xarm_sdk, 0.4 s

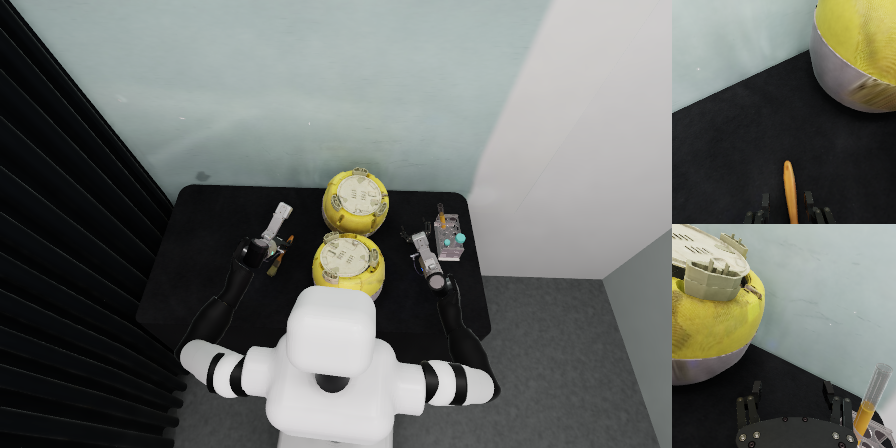R 603 -257 129, 97 25 -6, 26 -89 37, 72. L 547 212 80, 64 -19 -74, -43 -89 -15, 42. Camera -179 -13 1346, 53 2 -85, 4 -100 0
right.set_servo_cartesian([602.9, -256.8, 128.9, 99.0, -67.7, 96.5])
right.set_gripper_position(850)
left.set_servo_cartesian([546.8, 211.6, 80.2, -168.5, -40.7, -33.4])
left.set_gripper_position(494)

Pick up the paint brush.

left.set_servo_cartesian([518.0, 220.2, 68.6, -179.2, -15.4, -22.5])
left.set_gripper_position(474)
